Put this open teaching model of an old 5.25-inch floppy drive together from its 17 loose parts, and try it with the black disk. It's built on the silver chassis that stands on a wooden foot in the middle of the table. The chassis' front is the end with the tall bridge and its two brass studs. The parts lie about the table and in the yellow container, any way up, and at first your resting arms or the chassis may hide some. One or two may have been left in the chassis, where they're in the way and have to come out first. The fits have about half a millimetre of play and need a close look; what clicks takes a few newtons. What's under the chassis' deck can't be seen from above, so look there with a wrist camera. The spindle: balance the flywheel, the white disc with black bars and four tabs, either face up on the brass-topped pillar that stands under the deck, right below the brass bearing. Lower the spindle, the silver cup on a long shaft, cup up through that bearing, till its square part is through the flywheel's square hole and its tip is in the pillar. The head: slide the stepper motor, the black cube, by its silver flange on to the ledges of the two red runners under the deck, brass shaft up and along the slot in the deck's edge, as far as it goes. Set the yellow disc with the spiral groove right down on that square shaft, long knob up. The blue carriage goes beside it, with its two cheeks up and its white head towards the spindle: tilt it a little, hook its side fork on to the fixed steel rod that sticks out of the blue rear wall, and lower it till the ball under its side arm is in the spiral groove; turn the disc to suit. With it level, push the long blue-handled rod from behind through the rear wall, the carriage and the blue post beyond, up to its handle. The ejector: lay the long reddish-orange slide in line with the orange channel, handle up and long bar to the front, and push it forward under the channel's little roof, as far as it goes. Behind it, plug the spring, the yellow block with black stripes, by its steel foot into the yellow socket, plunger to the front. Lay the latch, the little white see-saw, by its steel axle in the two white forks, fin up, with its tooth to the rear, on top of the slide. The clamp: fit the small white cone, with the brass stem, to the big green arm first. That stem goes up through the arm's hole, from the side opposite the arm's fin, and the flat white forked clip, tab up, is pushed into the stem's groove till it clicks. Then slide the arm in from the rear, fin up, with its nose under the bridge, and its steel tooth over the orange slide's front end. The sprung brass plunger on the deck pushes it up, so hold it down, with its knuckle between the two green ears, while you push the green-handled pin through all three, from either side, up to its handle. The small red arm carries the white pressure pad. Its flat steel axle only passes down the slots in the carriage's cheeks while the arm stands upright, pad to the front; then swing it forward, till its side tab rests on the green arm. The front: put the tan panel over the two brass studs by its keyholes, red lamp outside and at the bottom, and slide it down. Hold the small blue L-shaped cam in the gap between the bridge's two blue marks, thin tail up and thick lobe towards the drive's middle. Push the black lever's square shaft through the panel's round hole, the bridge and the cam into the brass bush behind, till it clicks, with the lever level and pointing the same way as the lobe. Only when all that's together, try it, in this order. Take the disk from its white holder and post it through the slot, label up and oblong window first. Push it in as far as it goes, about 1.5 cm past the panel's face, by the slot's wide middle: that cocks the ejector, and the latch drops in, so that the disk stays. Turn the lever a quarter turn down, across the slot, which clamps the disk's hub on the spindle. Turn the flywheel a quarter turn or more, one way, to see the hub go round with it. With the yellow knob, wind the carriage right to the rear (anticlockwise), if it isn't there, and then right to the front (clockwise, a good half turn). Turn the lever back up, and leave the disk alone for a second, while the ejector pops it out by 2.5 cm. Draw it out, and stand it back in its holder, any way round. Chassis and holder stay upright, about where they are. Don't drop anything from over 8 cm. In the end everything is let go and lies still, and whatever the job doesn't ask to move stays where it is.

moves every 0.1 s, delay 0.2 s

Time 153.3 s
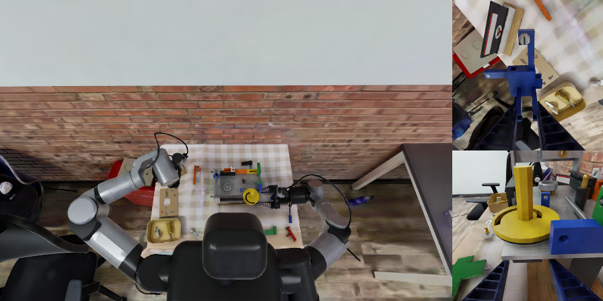C563 R535790329402517498499501600051e600732280 L432748337486598517582521446024e392681290

L515481501502483495490
L517482500501483494490e509485503
L519483499501483495490e510483503
L519485500501482496490
L521487498500483495490
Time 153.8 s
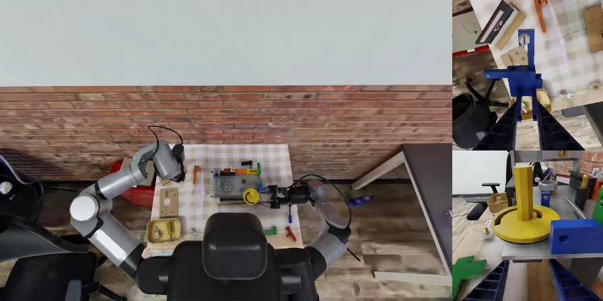C563 R535790329402517498499501600051e600732280 L440739337490598515597513478024e395676292

L512492499501490497490
L504496501
hold
L501498501
L501498501
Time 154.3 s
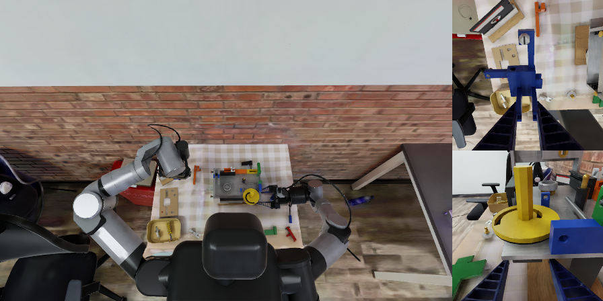C563 R535790329402517498499501600051e600732280 L445736337492599514599509494024e399674294

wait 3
L510496498499492498490
L519492496499484496490
L524492496499483495490
L524493497499483495490
L526495497499483495490e514487503
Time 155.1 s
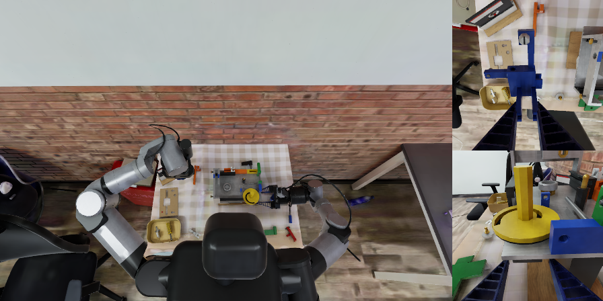C563 R535790329402517498499501600051e600732280 L451733336494599512599504513024e402672296

L527496496498482495490e515486503
L526498496498482496490
L528501497498483496490
L529503497497483496490
L530504497497482495490
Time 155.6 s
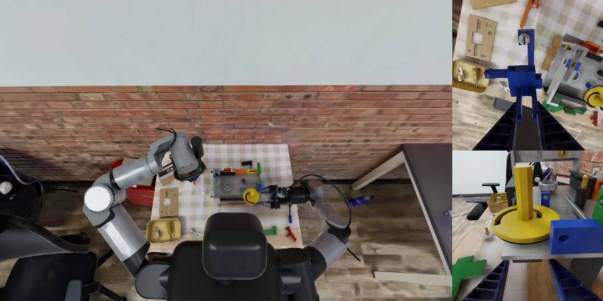C563 R535790329402517498499501600051e600732280 L466731334499600508589497545024e409669299

L531506497497482495490
L532507497496483496490
L533509498495483496490
L533511499495482496490
L519508499497490498490
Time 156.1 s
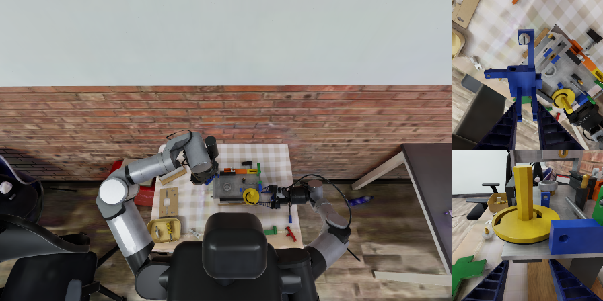C563 R535790329402517498499501600051e600732280 L483735333506600503568494573024e418669304

L519509499497491498490
L528512500496485496490
L521510499497490497490
L519512500496490498490e512513508
L527517501495486497490e518517509
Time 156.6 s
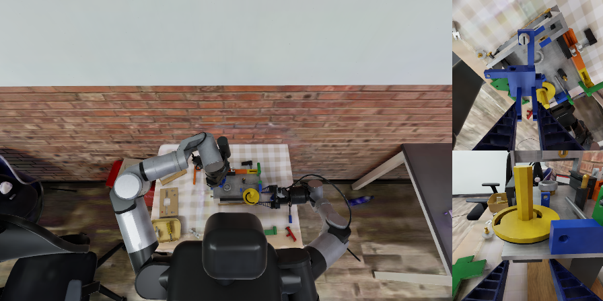C563 R535790329402517498499501600051e600732280 L495739333511599500551495586024e427672308

L522514500496490498490
L521514502496490498490
L527518503495487497490
L523518502495489498490
L522518504495489498490
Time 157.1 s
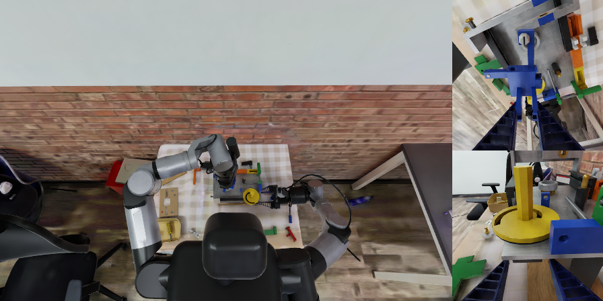C563 R535790329402517498499501600051e600732280 L508747334517598495530500595024e434678311

L525521505495488498490
L524521503495489498490
L522520504495489498490
L520520505495490498490
L517518504496492499490
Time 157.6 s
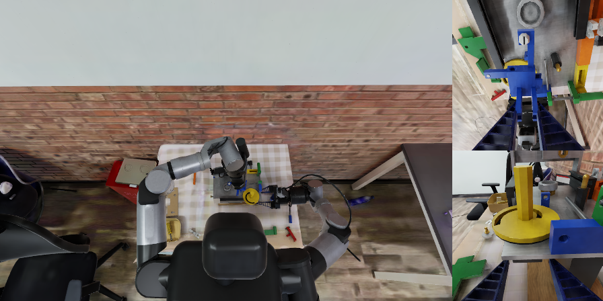C563 R535790329402517498499501600051e600732280 L521756336523597491510507599024e444684313

L511512503497494499490
L509511502497496499490
L507511502498496500490
L506510501498497500490
L505508501498498500490e504511500
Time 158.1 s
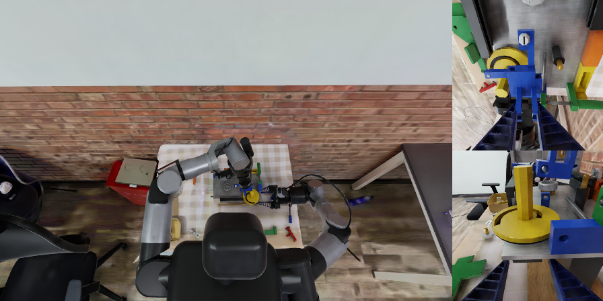C563 R535790329402517498499501600051e600732280 L527762338525596488500512599024e450689313

L502506500e502509500
L501505499
L500506500
L500507499
L500508499
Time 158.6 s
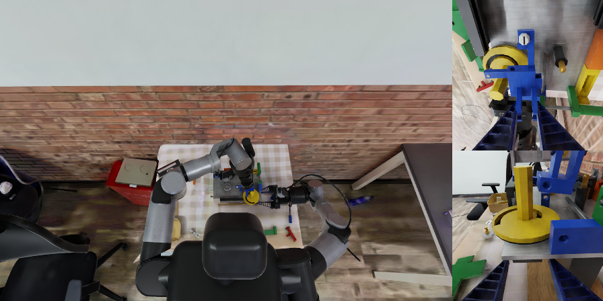C563 R535790329402517498499501600051e600732280 L528765338526596488499513599024e452692313

L500508499
L500505499
L499503500
L499502500
hold
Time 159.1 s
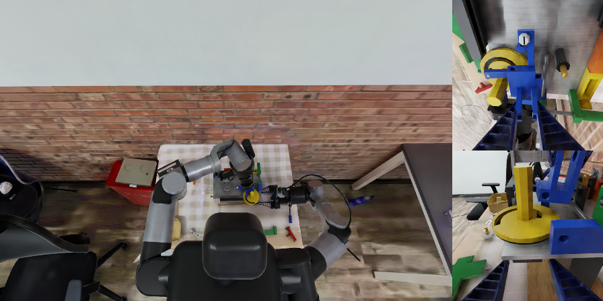C563 R535790329402517498499501600051e600732280 L528767338525596487499513599024e452694313

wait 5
L499502500
L498504500
L498505500
L500504500
L500504500
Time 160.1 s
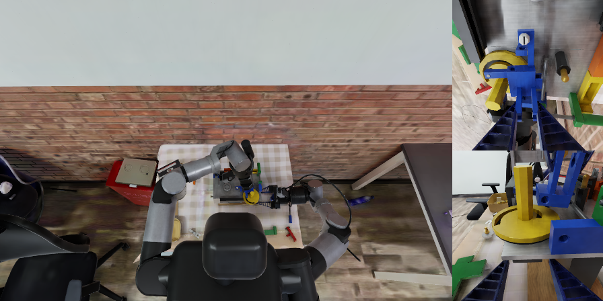C563 R535790329402517498499501600051e600732280 L528769338525596487499514599024e452694313

L500505500
L500505499
L501505499
L501503499
hold
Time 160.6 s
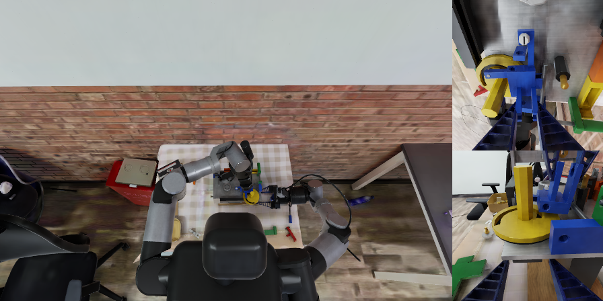C563 R535790329402517498499501600051e600732280 L528771338526596487499513599024e452695313

hold
hold
L500500501500501500505
L500500503
L500500503
L501500503
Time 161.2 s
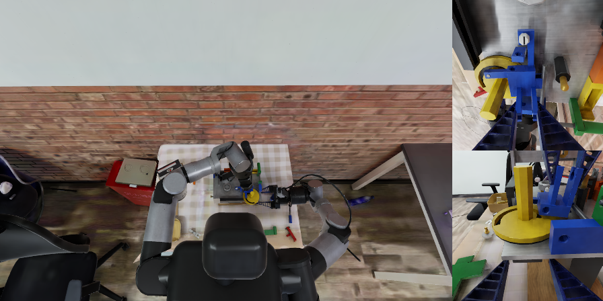C563 R535790329402517498499501600051e600732280 L528771339525596487499513599024e453696313

L501500503
L500500504
L499501503502500500500
L500501500504500500500
L499501498505501500500
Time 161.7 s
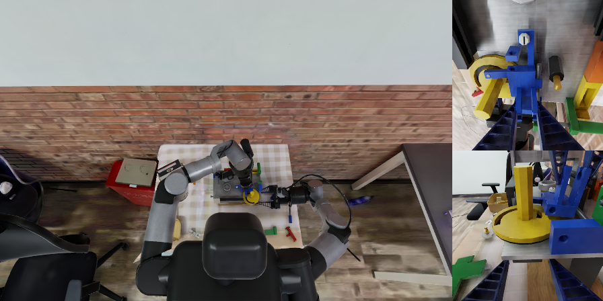C563 R535790329402517498499501600051e600732280 L528771340526596488499512599024e453696313

L499501498505501501500
L499501498505501501500
L499501498504501500500
L499501499504501500500
L499501499504500501500
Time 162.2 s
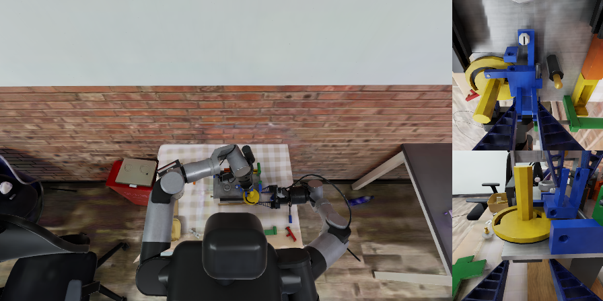C563 R535790329402517498499501600051e600732280 L528772340525597497499504600024e450694313

hold
hold
hold
hold
L499500499501501500500
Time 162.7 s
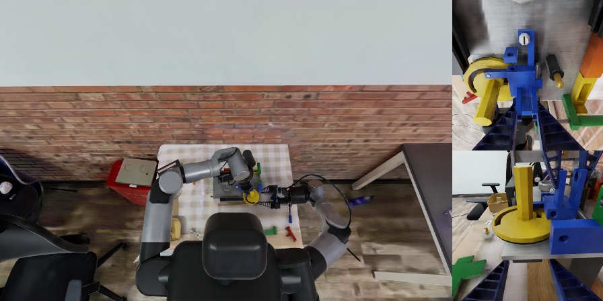C563 R535790329402517498499501600051e600732280 L528772340525597500499500600024e449693314

L498500499
hold
hold
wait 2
L499500500501500500514
L500500500500500499509
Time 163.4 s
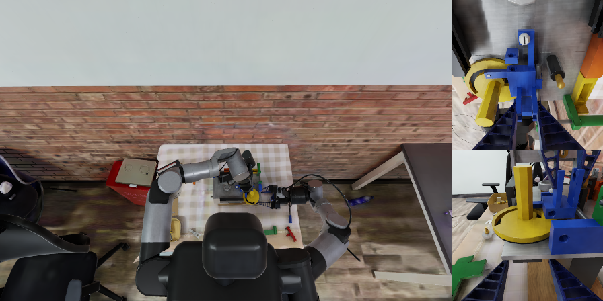C563 R535790329402517498499501600051e600732280 L528772339525597500500500600024e448693314

hold
hold
hold
hold
hold
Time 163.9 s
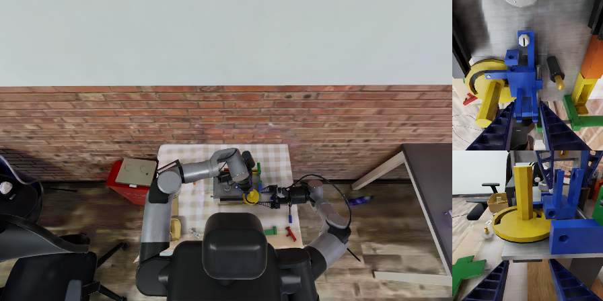C563 R535790329402517498499501600051e600731280 L528772339526597500500500600033e448692314

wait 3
R503501499501498499487 L498494500
R505502498502496497487 L497488500
R505502499503496497493 L497485500
R503501499502497498500 L498489500
R505503499502496497500 L496490501501501501500
R507503497504494496500 L494488501
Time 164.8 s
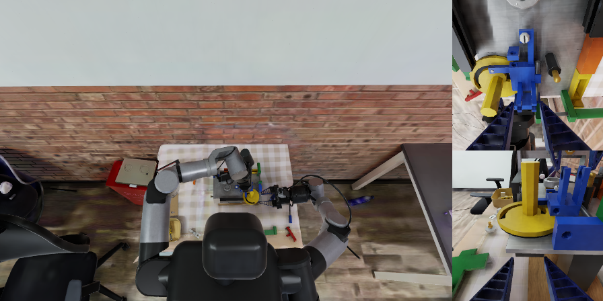C563 R537791328402521494494498600039e599731282 L527768339526597500500500600033e446690314

R508503498505494496500 L494486502502502501500
R509503497504493496500 L493487502502503501500
R505502499502496497500 L496492501
R502502501502498498500 L495493502501502501500
R503502499502497498500 L491491502501503502500
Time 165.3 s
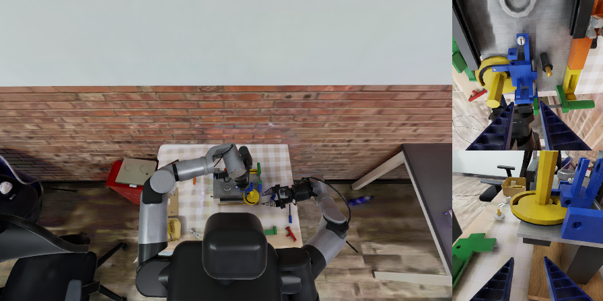C563 R541792327405528486483492598039e598729285 L523762340525597501502498600033e444687313

R505502499502496498500 L490489504502504502500
R504502498502496497500 L490489504502504502500
R504502499502496497500e499494506 L491489503501504502500
R505501499503496498500 L491490504502504501500
R505503498502496497500 L490490505502503501500
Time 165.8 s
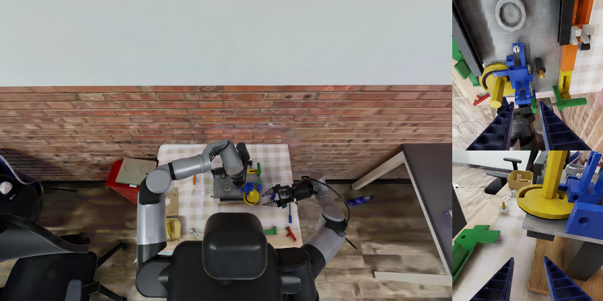C563 R543793326407533481476489597039e597728287 L518758341521598501509496599033e442684313

R503502498501497498500 L492492503501503502500
R503501499502497498500 L492493503502503502500
R504502499503496497500 L490493505502504502500
R505501499503496497500 L488492506502505502500
R504501499502496498500 L489492506502504501500
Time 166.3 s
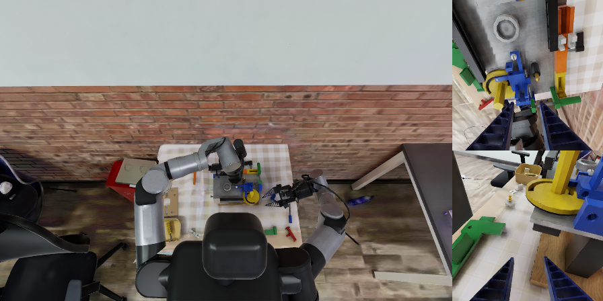C563 R546795325410538477470487594039e596727289 L513754343519598503516494599033e439682312

R504502498502496498500 L488492506502504502500
R504502499503496497500 L488493504502505502500
R505502498503496497500 L489492505502504502500e494501500
R503501499502497498500 L491494504502503502500
R503501499502497498500 L492498504502503501500
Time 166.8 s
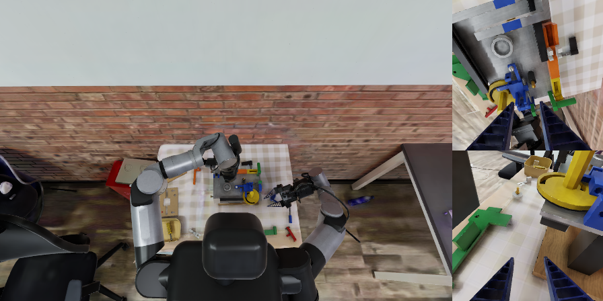C563 R549796324414543473463484591039e596725290 L507750346516599505524491597033e436681312

R505501499502496498500 L488499506502505502500
R506502499503495497500 L486499506502505503500
R505503499503495497500 L486499507502504503500
R505502498503495497500 L486499507502505503500
R505502498502496497500 L486499507502505502500
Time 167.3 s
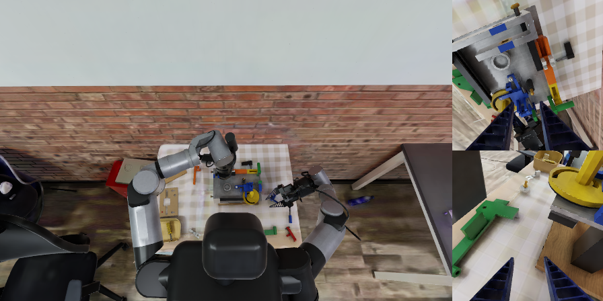C563 R551797323418548468455482588039e596724291 L502749348513599507532489594033e434681312

R504501499502497498500 L488499506502503502500
R504501499503496498500 L489501505502504502500
R505502499503495497500 L488503505502505503500
R505502499503495497500 L486504507502505503500
R505502498503496497500 L486505506502505503500
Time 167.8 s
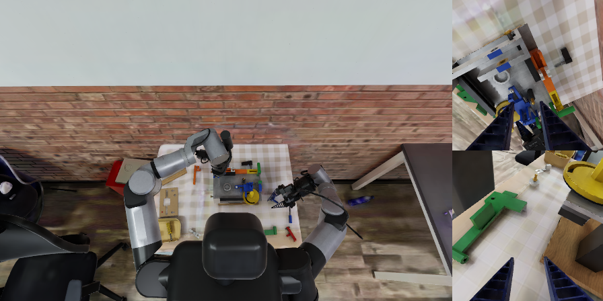C563 R554798322423553465448480583039e596722291 L496749352510599510540487591033e431680311

R506502498503496497500 L486505507502505503500
R506502498503495497500 L487504506502505503500
R503501499502496498500 L490503505501503502500
R503501499502497498500 L490505504501504502500
R505502499503496497500 L488507506502504502500
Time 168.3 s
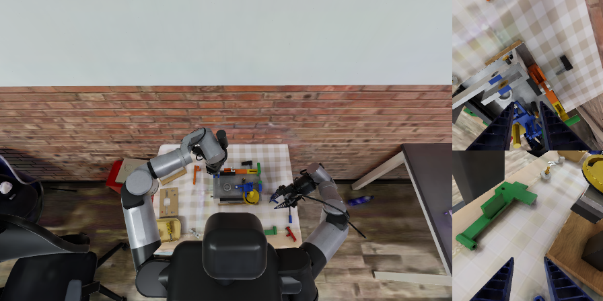C563 R557799321429559462441479578039e598720291 L490751354507599512549486586033e428681311

R506502499503495497500 L487508507502504502500
R505501499503495497500 L488508506502505503500
R505502498503496497500 L489508506502505503500
R505502498503496497500 L489508506502505503500
R504501498502496498500e500493503 L490506505501504502500
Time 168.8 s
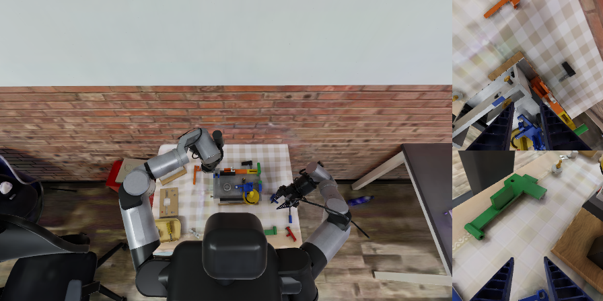C563 R560800320435564460435479573039e599717291 L484754358505599515557485581033e426682311

R503501499502496498500e500493503 L491507505501504502500e495508500
R506502498502496497500 L490509506502504502500e495509501
R505502498502495497500 L491510505502504502500
R505502499503495497500 L491509505502505502500
R504502499503496497500 L490510505502505502500
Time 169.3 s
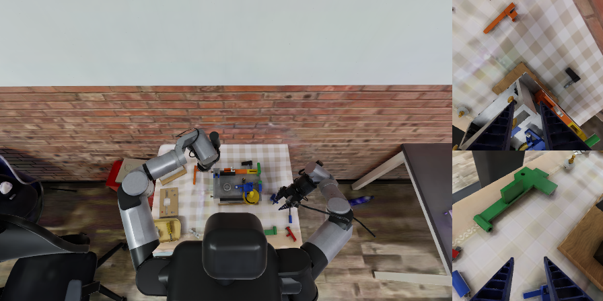C563 R563802319441569458428480567039e600715291 L479758361502598518564485575033e424685311

R506502498503496497500 L489511506502505502500
R504501499502496498500 L490510505501505503500
R504501499502496498500 L491510505501504503500
R504502498503495497500 L491511506502504502500
R505502498503495497500 L491512505502505502500
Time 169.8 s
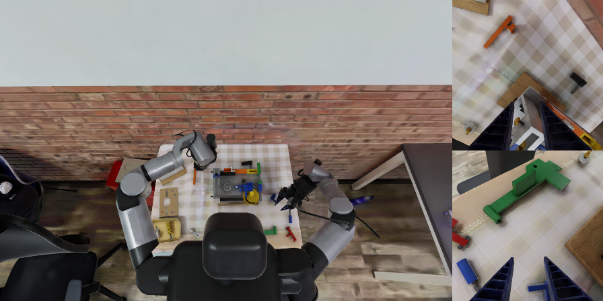C563 R565803318447573457423480561039e601712291 L474763363500598521571485569033e421687310

R505501499502496498500 L491512504502505503500
R505502499503496498500 L492512504502504503500
R505502499503496497500 L491512505502504502500
R504501498502495497500 L491511505502505502500
R502500499502497499500 L494507502501503502500
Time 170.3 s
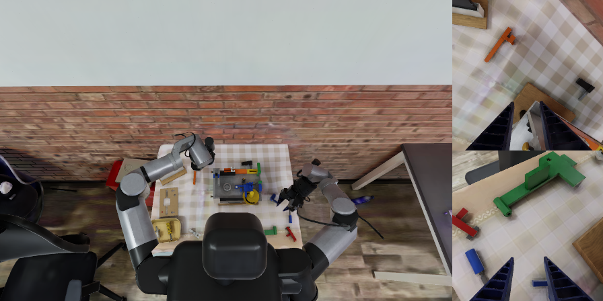C563 R569804317455578457418481553039e603710290 L470768366499597525577485562033e420689310

R503501499502498499500 L495508502500503502500
R505502498502497497500 L494511504501504502500
R505503498502496497500 L493513505502504502500
R504501499503495498500 L493513504502505502500
R505501499503495497500 L492513504502505502500
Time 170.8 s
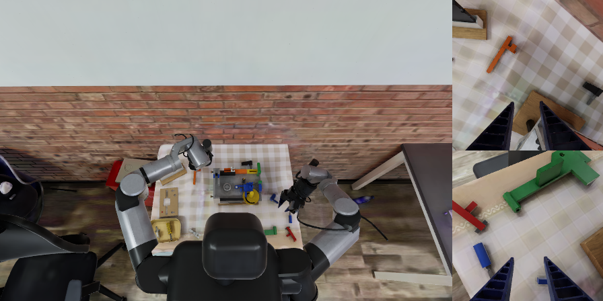C563 R571805317460581458414483548039e604708289 L467773368498596527582486556033e419691310

R505502498502496497500 L492513504502505503500
R504502498502496498500 L493512504501505503500
R505502498503496497500 L494513503501505502500e497511499
R505502499503495497500 L494513504502505502500e497512499
R504501498503495498500 L495514502502505502500
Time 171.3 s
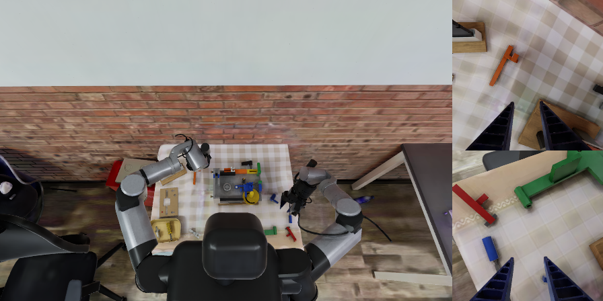C563 R574806316468585459410485540039e605706288 L463779371497595531587488547033e417695310

R505501499503495497500 L496513503502505502500
R506502498502496497500 L494514502501505503500
R504502499503496498500 L494513503502505503500
R504502499502496498500 L496511503502504502500
R504501498502496497500 L496512501501505502500
